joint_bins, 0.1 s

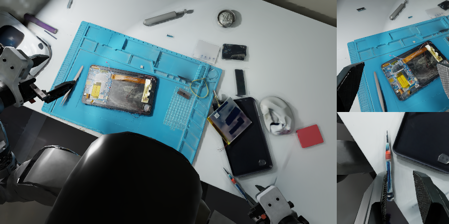R joints 46 -37 -34 -27 7 5 72, 83 -239 61, 33 50 -80, 83 -55 0, 28. L joints 21 38 72 -47 -19 72 -80, 166 280 185, 76 -31 -57, -34 -94 5, 82. Camera 94 -8 709, 15 6 -99, 38 -92 0

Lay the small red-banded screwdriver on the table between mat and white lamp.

129 128 129 128 126 127 128 85 128 128 128 128 128 128 128 255
